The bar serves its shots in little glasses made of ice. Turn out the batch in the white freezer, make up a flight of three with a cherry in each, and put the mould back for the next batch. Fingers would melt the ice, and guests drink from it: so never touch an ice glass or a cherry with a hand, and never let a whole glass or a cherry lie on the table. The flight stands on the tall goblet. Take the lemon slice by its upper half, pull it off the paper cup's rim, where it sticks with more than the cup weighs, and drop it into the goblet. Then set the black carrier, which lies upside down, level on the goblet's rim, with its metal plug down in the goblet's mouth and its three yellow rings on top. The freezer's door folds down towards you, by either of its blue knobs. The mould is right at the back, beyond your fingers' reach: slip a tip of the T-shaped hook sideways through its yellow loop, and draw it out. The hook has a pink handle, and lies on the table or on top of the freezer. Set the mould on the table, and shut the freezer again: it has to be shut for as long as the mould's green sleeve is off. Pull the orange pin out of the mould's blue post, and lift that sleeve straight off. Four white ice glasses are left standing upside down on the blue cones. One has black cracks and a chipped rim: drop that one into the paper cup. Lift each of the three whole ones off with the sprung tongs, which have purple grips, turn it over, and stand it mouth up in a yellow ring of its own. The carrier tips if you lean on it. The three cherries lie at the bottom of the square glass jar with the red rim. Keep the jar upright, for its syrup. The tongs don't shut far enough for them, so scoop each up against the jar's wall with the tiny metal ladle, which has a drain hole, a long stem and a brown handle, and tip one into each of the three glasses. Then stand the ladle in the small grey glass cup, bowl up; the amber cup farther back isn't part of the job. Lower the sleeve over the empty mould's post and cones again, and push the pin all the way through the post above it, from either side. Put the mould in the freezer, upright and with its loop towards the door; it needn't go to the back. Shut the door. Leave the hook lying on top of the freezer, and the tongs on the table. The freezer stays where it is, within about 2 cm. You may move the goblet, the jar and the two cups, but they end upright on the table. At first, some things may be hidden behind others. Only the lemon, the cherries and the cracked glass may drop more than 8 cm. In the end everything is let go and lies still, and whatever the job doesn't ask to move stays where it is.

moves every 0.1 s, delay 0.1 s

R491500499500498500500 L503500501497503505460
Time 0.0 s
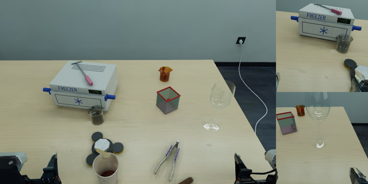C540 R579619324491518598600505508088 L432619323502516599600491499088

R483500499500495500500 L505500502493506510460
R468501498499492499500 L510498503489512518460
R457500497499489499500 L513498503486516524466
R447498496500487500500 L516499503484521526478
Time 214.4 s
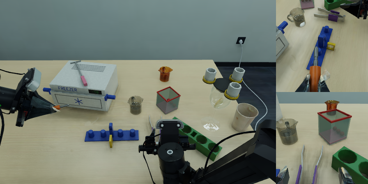C540 R527630355491524597600501509061 L438603353579556525530500405013

R555508480486472492500
R548509479486471493500
R543513477486471493500
R542517476486471493500
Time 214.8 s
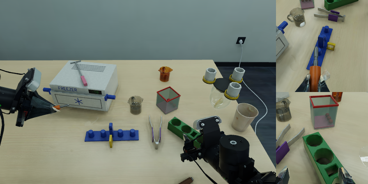C540 R550631349465540585592498539061 L438603353579556525530500405013

R540520474486470494500
R538521474486470495500
R525516478490475497500
R514514481493481499500
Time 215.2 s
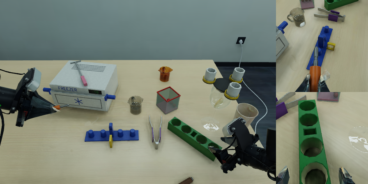C540 R568637343446555564577500564061 L438603353579556525530500405013

R506509488496489499500
R503505495498496498500
R499502498
R499501498
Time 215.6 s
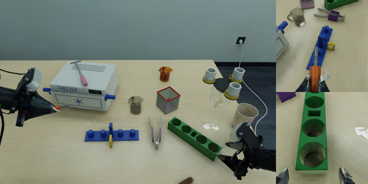C540 R570640340442558558571501570061 L438603353579556525530500405013

R499501498
R499501498
R499501498
R499501498
R499501498
hold
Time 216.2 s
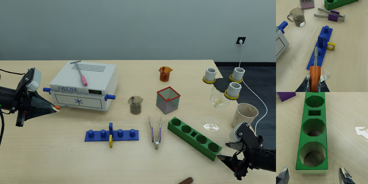C540 R570640340442558557571501571061 L438603353579556525530500405013

hold
hold
hold
R494504505
R490508509
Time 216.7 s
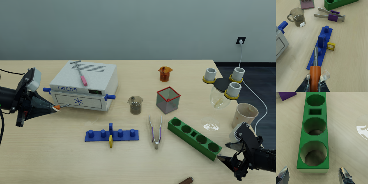C540 R569641340442559557571501571061 L438603353579556525530500405013

R488512513
R488513514
R490512513
R491509512
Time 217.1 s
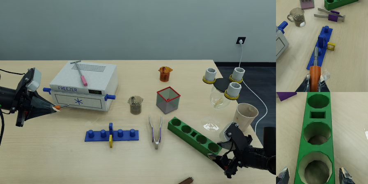C540 R563645344441559556569501572061 L438603353579556525530500405013

R496505508
R500501505
R501499503
R501500502
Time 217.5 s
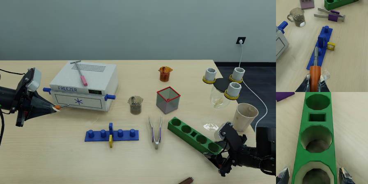C540 R562647346441559556570501572061 L438603353579556525530500405013

R501500502
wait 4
R501500501501501501460
R501500500500501501460
R500500499500500501460
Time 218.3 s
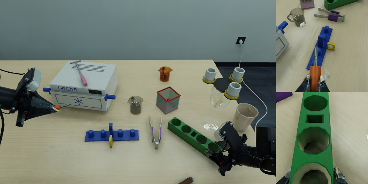C540 R562647347442558557571501571042 L438603353579556525530500405013

R500501499500500500460
R500501499500500500460
R500501499500500500460
hold
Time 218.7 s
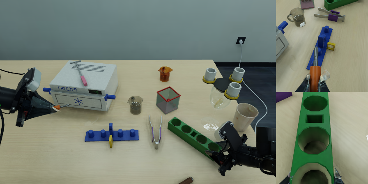C540 R562647347442558557571501571042 L438603353579556525530500405013

hold
hold
hold
L506501498496500505490
L512501496491500509490
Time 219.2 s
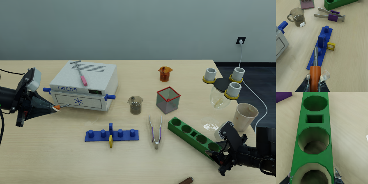C540 R562647347442558557571501571042 L439603353579557524530498405012

R500492499 L523502492486496517490
R500483499 L530504489482492524490
R497470496500499501490 L534510489484484528490
R495460494501496501490 L533515489488478529490
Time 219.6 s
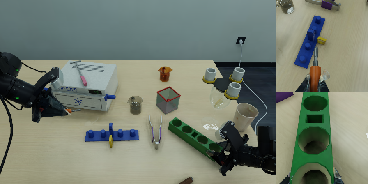C540 R563643345443560556571502570042 L451605349560579513536489407012

R481458479502490501490 L530520493496470526490
R468462465501484502490 L528524496503466523490
R450465470500480503490 L524526500511463516490
R440467482500479503490 L521526504517462510490
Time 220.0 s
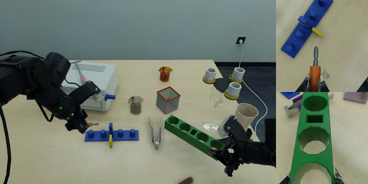C540 R554630336436560547561502580042 L465614343526593526566503425012

R436470502502480502490 L518525507521462502490
R438476516502482502490 L517524508525463497490
R440483527502483502490 L514522510527464491490
R441485532502483502490 L512519511529466486490
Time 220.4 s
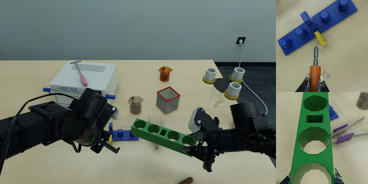C540 R532624337426560531540503592042 L471626341508586550588518455012

R442486536503482502490 L509515512529468481490
R443487536503481502490 L509511511528471479490
R444489534502480503490 L506506511523477481490
R446489533501480504490 L503501509518483485490
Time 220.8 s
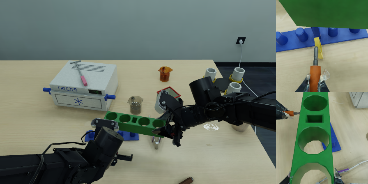C540 R508622354422561514518501598042 L475637341500564577600506495012

R455490527501482504490 L501497506510491491490
R462490520501484505490 L500498502504497497490
R474494509501488505490 L499498502
R483498501501491506490 L499497502
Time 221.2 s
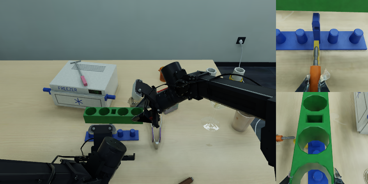C540 R494624364420560501502501600042 L476637342500559581600500501013

R490500497501494506490 L499497502
R492499497501495506490 L499497502
R495496499501497504490 L499497502
R499494499500499502490 L499497502
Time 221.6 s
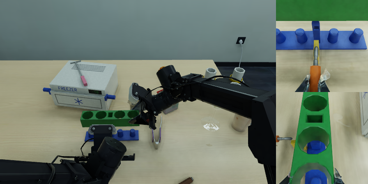C540 R493628364419559498499501600042 L476637342500559581600500501013

R499492499 L499497502
R499491499 L499497502
R498490499 L499497502
R498490499 L499497502
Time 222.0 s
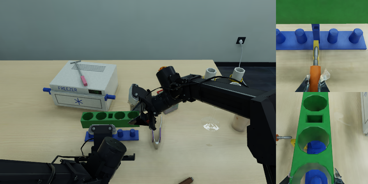C540 R493628364420560498499502600042 L476637342500559581600499501013

R498490499 L498498502
R498490499 L498499501
R498490499 L499499501
R498491499 L499499501
R498491499 L498499501
R497491499 L498499501
R497490499
R498491499
R498491499
R498491499
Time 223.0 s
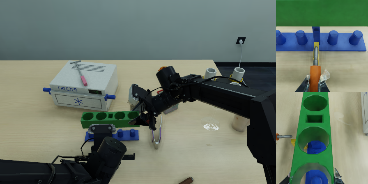C540 R493628364420560498499502600042 L476637342499558581600499501013

R498491499
R498491499
R498491499
R498492499
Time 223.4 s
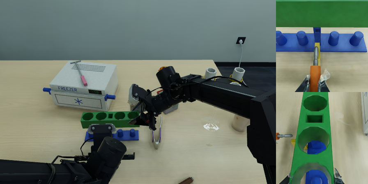C540 R493628364419559497498502600042 L475637342499558582600500502013

R498493499
R498495499
R499495500
R499495500
R499495500
R499495500
R499495500
R499496499
R499496499
R499497499
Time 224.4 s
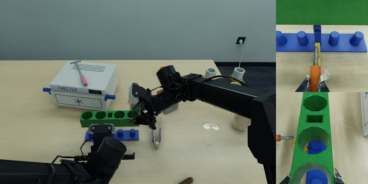C540 R493627364419558497498502600042 L475637342499558582600500502013

R499497499
R499497500
R498500499
R496502499 L501500500
R497505499500499502490
R497508499
R498511499
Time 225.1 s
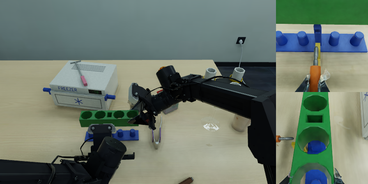C540 R492627364418557497497501600042 L475637342499558582600500502013

R498512500
R499514500
R499514500
R499519500499500499490
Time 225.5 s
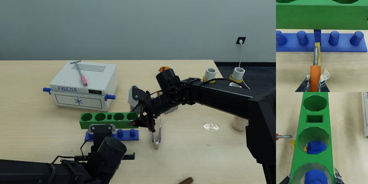C540 R492630364418557498497501600042 L475637342499558582600500502013

R499524500
R500528500499500498490
R500528500
R500524501
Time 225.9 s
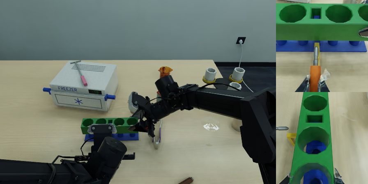C540 R492638363418558496497502600042 L476637342499558582600500502013

R500521502501500498490
R500519502
R501518501
R501514501 L499502504
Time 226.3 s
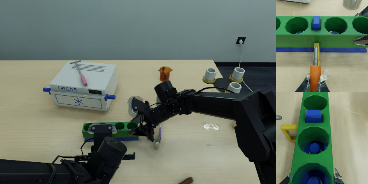C540 R492643363419558496497502600042 L476637342499558582600500502013

R501510501 L499503508
R501507501 L500503512
R501507501 L501503513
R501507501 L501503512
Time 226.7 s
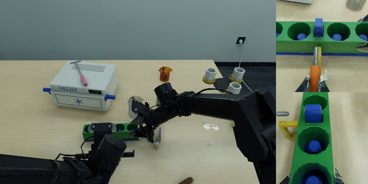C540 R492644363419558496497502600042 L475638346497558582600500503013

R501507501 L502502511
R501507501 L502501507
R501507501 L502500503
R501507501 L502500501
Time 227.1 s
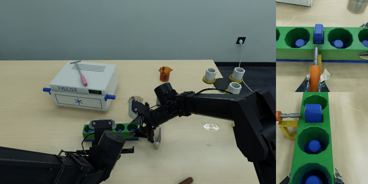C540 R492644363419558496497502600042 L475639348498558582600500503013

R501507501 L502500501
R501505501
R501503500
R501503500
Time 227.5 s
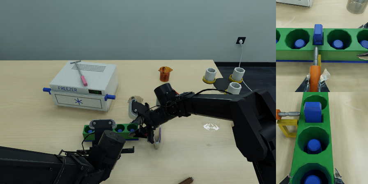C540 R492645364419558496497501600042 L475639349498558582600500503013

R501504500
R501503500
R501503500
R501503500
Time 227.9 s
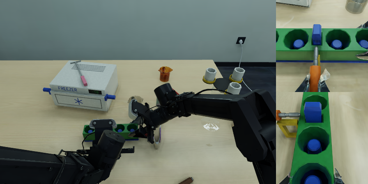C540 R492645364419558497497501600042 L475639349499558582600499502013

R501503500
R501503500
R501503500
R501503500
R501503500
R501503500
R501503500
R501502500
R501502500
R501502500
R501502500
R501502500
R501502500
R501502500
R501502500 L500499502
R501502500 L499499504
R501502500 L499499506
L500500506
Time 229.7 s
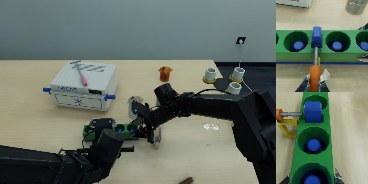C540 R492645364419558497497501600042 L475639350499558581600499502013

L501500507
L501499507
L500499508
L500500509
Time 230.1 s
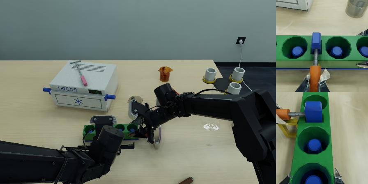C540 R492645364419558497497501600042 L475638353499558582600499502013

L500500510
L500500510
L500500509
L500500509
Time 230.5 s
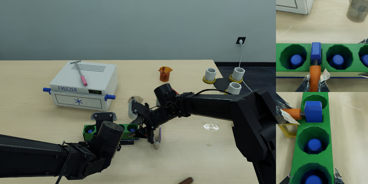C540 R492645364419559497497501600042 L475638357499558582600499502013

L500500505
hold
hold
hold
